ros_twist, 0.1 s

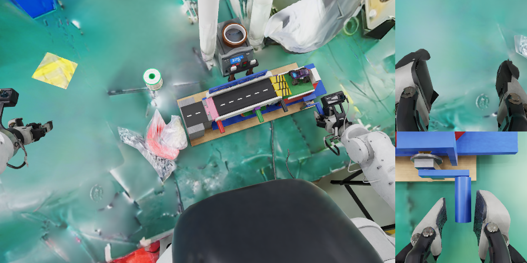R 367 -490 56, 70 5 -71, 7 -100 -1, 30. L 488 421 283, 49 -9 -87, -17 -99 1, 66. Camera 193 25 1044, 21 -5 -98, -25 -97 0

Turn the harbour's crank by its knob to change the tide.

right_twist: {linear: {x: -0.073, y: -0.005, z: 0.085}, angular: {x: 0.00, y: 0.00, z: 0.00}}
right_gripper: {position: 0.030}
left_twist: {linear: {x: 0.000, y: 0.000, z: 0.000}, angular: {x: 0.00, y: 0.00, z: 0.00}}
left_gripper: {position: 0.066}
